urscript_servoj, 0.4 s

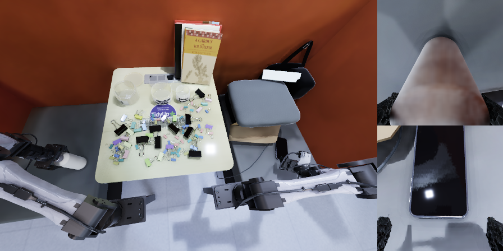R joints -88 163 88 3 -37 -63, 114 -678 61, 60 -21 -77, -34 -94 -1, 93. L joints 54 153 97 -35 0 -21, 258 581 116, -2 -2 -100, 96 -27 -1, 72. Camera 50 0 851, 41 -11 -90, -13 -99 6
servoj([-1.5401, 2.8512, 1.5289, 0.0500, -0.6477, -1.0920]) # right
rq_move(3) # right
servoj([0.9417, 2.6786, 1.6976, -0.6127, -0.0077, -0.3714]) # left
rq_move(60) # left

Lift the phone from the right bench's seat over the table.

servoj([-1.4976, 2.9695, 1.6525, 0.0731, -0.6333, -1.0303]) # right
rq_move(1) # right
servoj([0.9428, 2.6810, 1.6873, -0.5845, -0.0053, -0.3697]) # left
rq_move(173) # left
